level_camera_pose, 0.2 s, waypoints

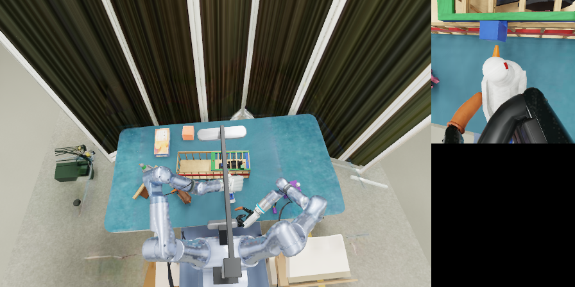R 81 1283 304, -55 71 45, -27 37 -89, 42, tips -39 89 120, -59 125 141, -43 77 79, -57 76 66, -73 78 57. L 55 1224 453, -28 95 13, 96 28 7, 53, tips 16 87 127, 34 137 143, 30 84 80, 44 81 69, 59 84 56. Camera 1354, -2 86 51, 100 2 0
R520821326445571545473537411042t500500500i500500500m500500500r500500500l500500500 L514806363472595513596528507053t500500500i500500500m500500500r500500500l500500500

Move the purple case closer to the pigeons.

R526820329451571550458531415063t498497503i500505501 L508802366468595508593529524006
